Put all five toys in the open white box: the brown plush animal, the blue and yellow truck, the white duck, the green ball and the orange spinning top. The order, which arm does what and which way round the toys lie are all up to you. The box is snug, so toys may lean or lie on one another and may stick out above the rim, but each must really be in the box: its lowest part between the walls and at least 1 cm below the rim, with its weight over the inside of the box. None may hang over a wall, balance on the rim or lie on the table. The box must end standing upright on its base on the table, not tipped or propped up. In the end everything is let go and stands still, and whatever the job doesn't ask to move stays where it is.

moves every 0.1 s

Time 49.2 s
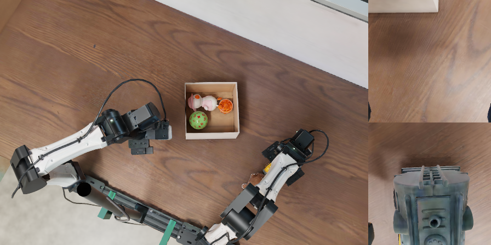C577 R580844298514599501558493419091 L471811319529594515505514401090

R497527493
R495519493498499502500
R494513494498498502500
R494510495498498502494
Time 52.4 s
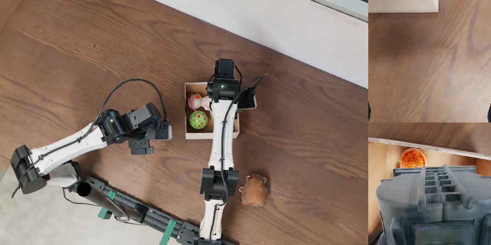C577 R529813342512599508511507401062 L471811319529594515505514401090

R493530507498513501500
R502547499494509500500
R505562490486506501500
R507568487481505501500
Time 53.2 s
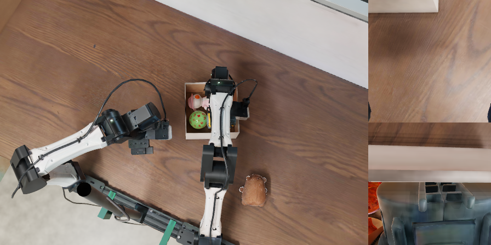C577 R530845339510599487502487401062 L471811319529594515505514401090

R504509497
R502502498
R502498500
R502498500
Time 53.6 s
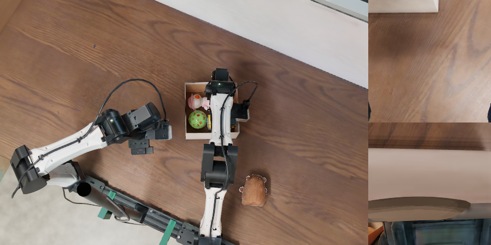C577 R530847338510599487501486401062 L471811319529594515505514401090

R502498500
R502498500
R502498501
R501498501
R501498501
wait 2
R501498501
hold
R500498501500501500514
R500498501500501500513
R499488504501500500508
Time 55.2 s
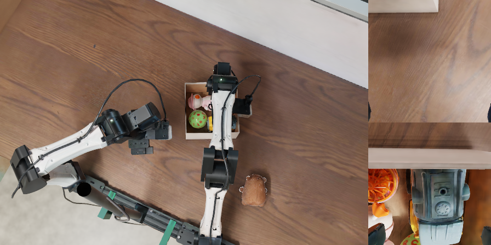C577 R531836340510599488501488401074 L471811319529594515505514401090

R496435502510494499517
R502452486507487500508
R508468473505480501500
R516483452499471503500
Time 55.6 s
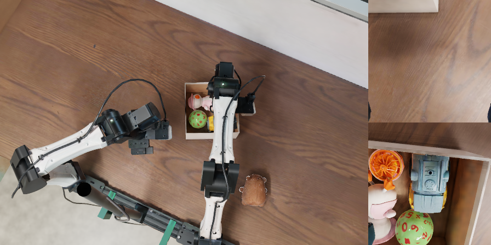C577 R531821335511599496512495401090 L471811319529594515505514401090

R524491440494464505500
R527495435494459506500
R525496436497455507500
R522496435501453507500
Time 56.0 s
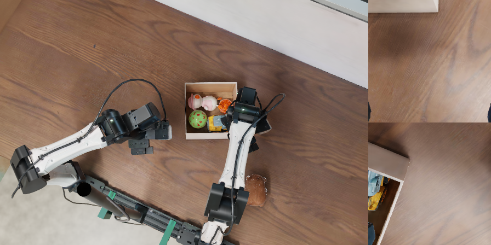C577 R542820314507600494544491410090 L471811319529594515505514401090

R521496435503451506500
R521497436504450505500
R520498437504450505500
R519500439504450504500
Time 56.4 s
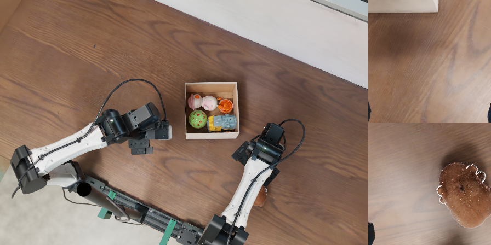C577 R552819291505600499575496434090 L471811319529594515505514401090

R519501442505449504500
R513504455505454503500
R508508466505459503500
R500519484504470503500
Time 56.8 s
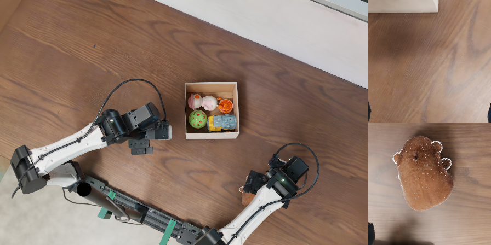C577 R560820274502600504593499464090 L471811319529594515505514401090

R495529495504479503500
R491523501503486503500
R490512501502492503500
R492503502503495502500
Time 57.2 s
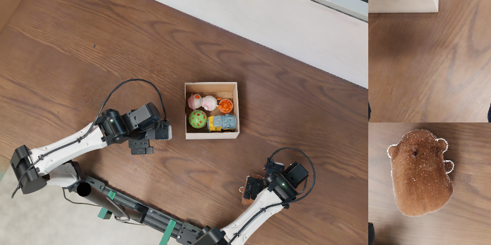C577 R560826273501600505597500476090 L471811319529594515505514401090

R493502502503497502500
R493502502503497503500
R493502502503498503500
R494502502502498502500
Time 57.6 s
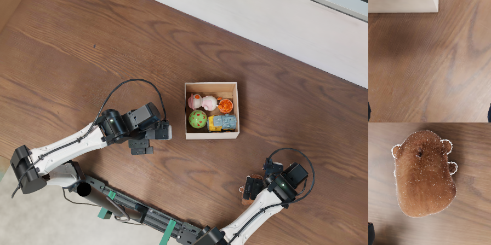C577 R559826273500600506597501477090 L471811319529594515505514401090

R496501502
R498500501
hold
hold
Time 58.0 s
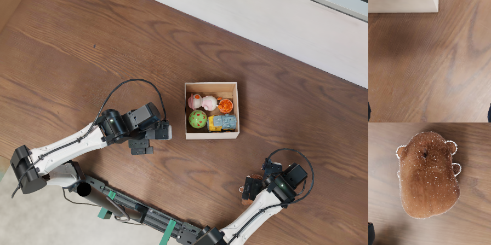C577 R558826273499600507598502478090 L471811319529594515505514401090

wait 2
R499504502499495501500
R498507503497489501500
R498527504497489501500
R497547505497491502500
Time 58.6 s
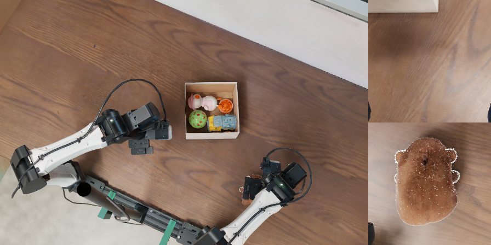C577 R559830275501600508599501485090 L471811319529594515505514401090

R494556501495495504500
R493553499495497504500
R494539499496499502500
R495530498497499502500
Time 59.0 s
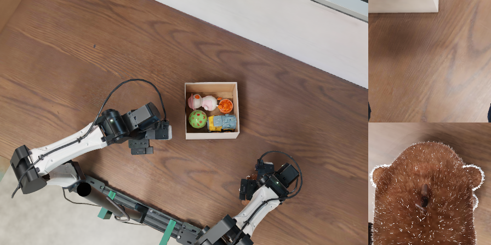C577 R558846275499600507599502488090 L471811319529594515505514401090

R496517498497499502500
R497510498497500502500
R498506499497500502500
R498505499
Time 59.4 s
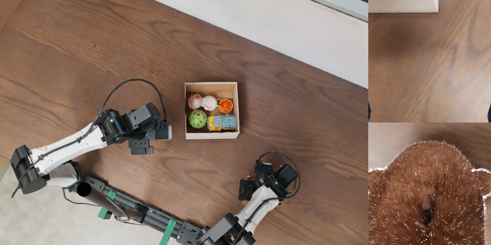C577 R558848275498600507599503488090 L471811319529594515505514401090

R498505499
R498505500
R499504500498500501494
R500502500499500500494
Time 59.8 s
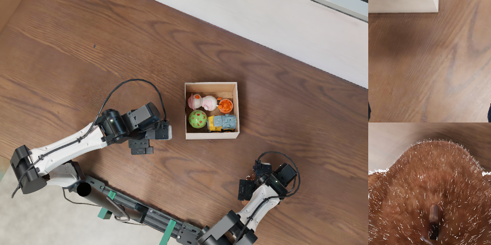C577 R557849275496600505599504489087 L471811319529594515505514401090

R501500500499500499488
R501500500500500499488
R502500500500501499488
R502500499500501499488
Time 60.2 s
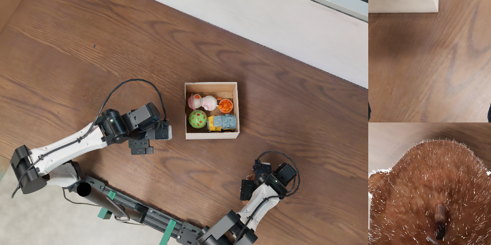C577 R557849275497600505599504489072 L471811319529594515505514401090

R501500499500501499488
R501500499500500500488
R501500499500500500494
R500500499500500500494
